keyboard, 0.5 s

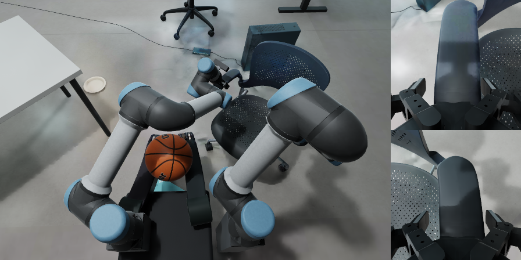R 592 976 608, 24 93 29, 77 0 -64, 85. L 153 994 921, 36 85 38, 72 0 -69, 85. Camera 1622, 0 86 51, 100 0 0

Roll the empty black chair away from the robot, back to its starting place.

R> a4 f1 w3 L> a4 f1 w3
